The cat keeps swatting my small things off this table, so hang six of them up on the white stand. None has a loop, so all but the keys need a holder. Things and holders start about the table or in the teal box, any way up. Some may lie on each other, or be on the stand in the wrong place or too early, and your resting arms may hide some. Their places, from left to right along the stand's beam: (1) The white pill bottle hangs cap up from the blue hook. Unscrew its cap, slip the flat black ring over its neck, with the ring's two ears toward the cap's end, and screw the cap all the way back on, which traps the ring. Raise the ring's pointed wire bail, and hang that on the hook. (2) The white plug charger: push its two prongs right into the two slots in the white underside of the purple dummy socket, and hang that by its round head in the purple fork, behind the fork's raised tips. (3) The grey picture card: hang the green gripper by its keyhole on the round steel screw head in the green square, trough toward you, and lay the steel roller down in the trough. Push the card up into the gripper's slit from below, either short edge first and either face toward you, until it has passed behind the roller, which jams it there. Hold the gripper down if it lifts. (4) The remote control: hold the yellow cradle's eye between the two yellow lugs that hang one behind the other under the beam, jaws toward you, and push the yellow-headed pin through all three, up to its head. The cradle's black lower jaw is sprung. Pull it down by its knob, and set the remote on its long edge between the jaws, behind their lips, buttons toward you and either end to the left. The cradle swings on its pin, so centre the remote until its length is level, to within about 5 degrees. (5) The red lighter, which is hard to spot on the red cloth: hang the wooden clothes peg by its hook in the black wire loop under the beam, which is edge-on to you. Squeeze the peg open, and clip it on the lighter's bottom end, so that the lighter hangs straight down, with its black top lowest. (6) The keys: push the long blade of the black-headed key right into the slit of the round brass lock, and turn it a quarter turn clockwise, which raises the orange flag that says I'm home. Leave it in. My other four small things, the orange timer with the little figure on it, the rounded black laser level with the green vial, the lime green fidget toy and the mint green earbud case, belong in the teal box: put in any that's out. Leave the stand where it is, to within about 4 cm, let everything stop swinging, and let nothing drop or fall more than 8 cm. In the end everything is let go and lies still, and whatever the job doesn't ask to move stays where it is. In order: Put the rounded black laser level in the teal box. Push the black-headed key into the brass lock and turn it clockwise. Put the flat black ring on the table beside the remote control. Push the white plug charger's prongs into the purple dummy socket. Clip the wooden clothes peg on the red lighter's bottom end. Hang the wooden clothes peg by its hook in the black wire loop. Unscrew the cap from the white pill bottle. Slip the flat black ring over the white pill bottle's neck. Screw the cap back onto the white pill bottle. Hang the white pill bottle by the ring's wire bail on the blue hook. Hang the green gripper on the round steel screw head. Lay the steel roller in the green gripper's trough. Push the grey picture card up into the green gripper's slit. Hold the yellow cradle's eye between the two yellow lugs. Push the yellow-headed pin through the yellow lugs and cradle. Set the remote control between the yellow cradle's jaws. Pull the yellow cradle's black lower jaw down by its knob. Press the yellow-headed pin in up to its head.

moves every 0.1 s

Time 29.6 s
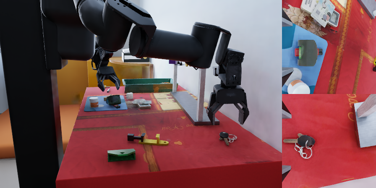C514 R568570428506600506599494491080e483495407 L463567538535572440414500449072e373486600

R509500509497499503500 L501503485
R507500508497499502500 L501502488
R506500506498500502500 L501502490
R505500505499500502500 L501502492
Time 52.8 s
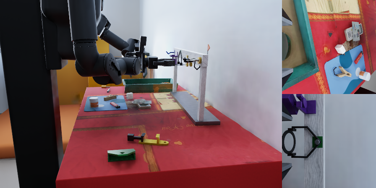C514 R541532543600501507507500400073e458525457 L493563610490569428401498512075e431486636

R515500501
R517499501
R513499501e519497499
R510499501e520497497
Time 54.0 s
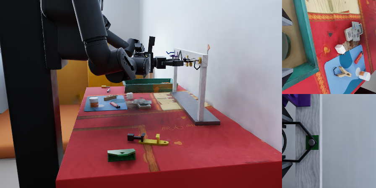C514 R551532543600501508508501400066e469523458 L493563610490569428401498512075e431486636

R501500499500500500460
R501500500500500500460
R501500500500500500460
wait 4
R497499499499500506490 L498496488504505498495
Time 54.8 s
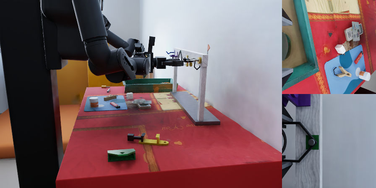C514 R551532543600503508508500400066e469523457 L493562609490570429401498513074e431485636

R493498499499500512490 L496492477509510495495
R492494499499500511490 L494490471510514493495
R494491499500500508490 L493491471510514493500
R492492499500500505490 L494492470510513493493
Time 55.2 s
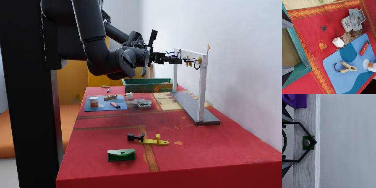C514 R548530543598517508508500400066e468523456 L492560599486581443405504530068e429476640

R489492498500501504490 L495494470510513493494
R481497498500500504490 L495496470509514493500
R476499498500500504490 L495497470509513493500
R472508491499496505490 L495499472509512494493
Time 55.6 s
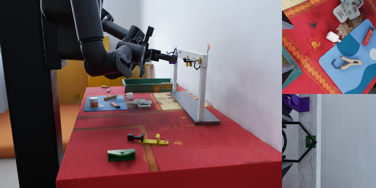C514 R541529542597522508509500400066e465524454 L490559588485590459413507548063e429474641

R471513484499492505490 L495500473508511494493
R478513483499494504490 L497500478505508495495
R482513481499493503490 L497501481504507496500
R482516477499490503490 L498503482506508496500
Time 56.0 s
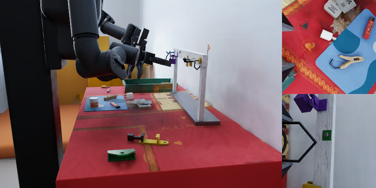C514 R533534535594527519520499402066e461523441 L488560581487595471420507559057e429478639

R481521472498489503490e486488453 L497503479506509496500
R487513482499493502490e487492470 L498501484503505497500
R488513480499494502490 L498502485503505497495
R485515477499490502490 L498505484505507496495
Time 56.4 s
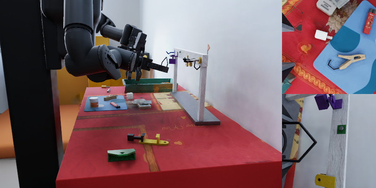C514 R528540526590530531533499406066e458518426 L488562575490597479426506567055e430483637

R482521471498489502490 L497505478505508496500
R487513481499493502490 L498503485503505497500
R486514482498493502490 L498504484503506497500
R483515478499490502490 L498507484506507496500
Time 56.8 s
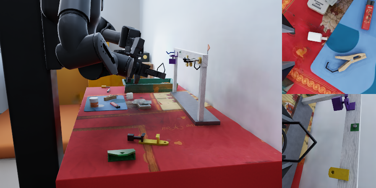C514 R523546518585532542545498411066e457510413 L487564569493599488433504574053e431490633

R481521472498489503490 L497508478505508496500
R487515481498493502490 L498505484503505498500
R487515481498494502490 L497505485503506498492
R483517478499491502490 L498507483506507496492
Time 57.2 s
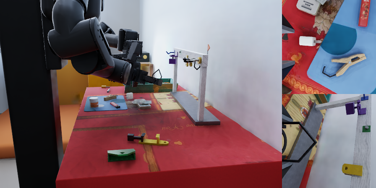C514 R517552509578535552556499417066e457501403 L486567564497600496440501580048e432497629

R481522471497489503490 L496508479506508496495
R487515480498493502490 L497505484503506497500
R488514480498493502490 L499502492
R483517478499490502490 L500500498
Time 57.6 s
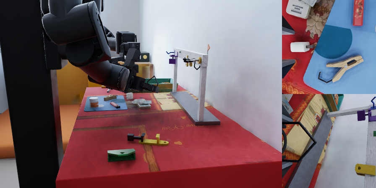C514 R512558501569538561567499425066e457493396 L485569559500600500445500584046e433502625

R482521472497490502490e495481487
R486516481498493502490 Le505496504
R489512484499495502490 Le506495504
R490510486499494502490
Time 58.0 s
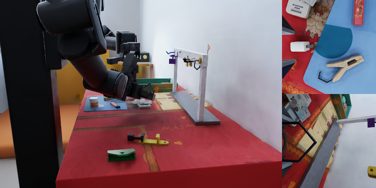C514 R507564493561540568574499433066e456488393 L485569559500600501445499584046e434501626

R490511485498495502490 L501499499
R491509488499496501490
R491508491499496501490
R493506493499497501490
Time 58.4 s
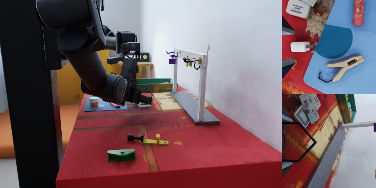C514 R505567489557542571578499438066e457486391 L485569559500600501445500584046e434501626

R494504495
R494504495500498501490
R493505495500497501490
R495505495 Le505496503
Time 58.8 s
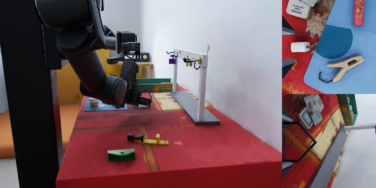C514 R504568487555542572580499440066e457485391 L485569559500600500445500584046e435501626

R495504495499498501490 Le505495504
R495503497
R497501499
R497500501
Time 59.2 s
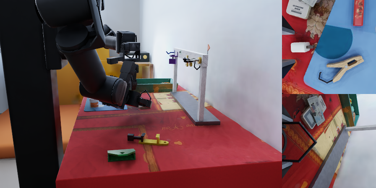C514 R503569486553543573581499441066e457485391 L485569559500600500446500584046e436500627

R497500501
R497501500
R497501500
R498500500
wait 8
R501510503 L500511500
R503519505499500500490 L500521500
R506522506498500500490 L498525500
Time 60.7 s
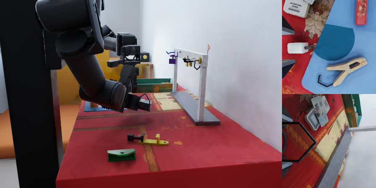C514 R502573487553544573581500441066e456488392 L486573559501600500445500584046e436501626

R507519505 L497521500
R505513504499500500490 L498515500
R503509501493500505490 L498512500
R502507500487500509490 L499512500
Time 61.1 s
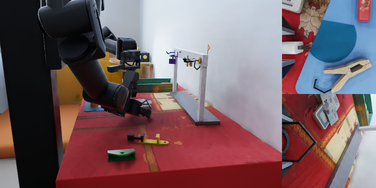C514 R503581487550554568581499441066e457490394 L486580559501600500445500584046e436502624

R504498502492500505490 L498508500
R504497502492500506490 L499504500500500501460
R501503498486500510490 L499502500500500501460
R504498500486499509490 L500501500500500500468
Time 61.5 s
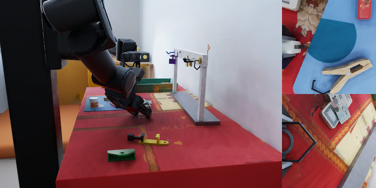C514 R502582487542571557581500441066e461487393 L485581559500600500445500584021e436503624

R503498500486500510490 L500501500500500500481
R504499500485500510490 L500501500500500500481
R504499501485499510490 L499501500500500500481
R504499502486499510490
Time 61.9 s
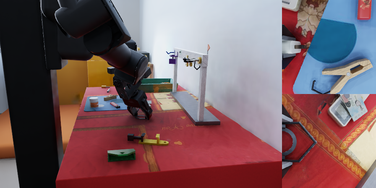C514 R501583486528588539581500442066e467490396 L485581559500600500445500584021e436503624

R504499502486500510490
R505499501485500510490
R507499502485500509490
R508499502486500509490e518529536
